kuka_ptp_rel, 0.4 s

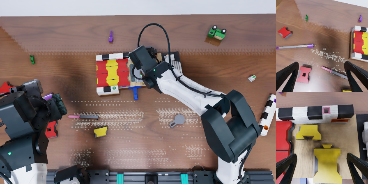R joints 38 118 84 -25 15 28, 424 17 76, 55 9 -83, 11 -99 -4, 84. L joints 18 48 45 -42 0 0, 245 339 212, 68 25 -69, 33 -94 -1, 80. Camera 54 30 794, 35 2 -93, 0 -100 -2

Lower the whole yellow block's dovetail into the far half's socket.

R: PTP_REL {A1 -0.30, A2 0.90, A3 0.22, A4 0.67, A5 -0.34, A6 0.11}
R: GRIP(84.1)
L: GRIP(80.0)
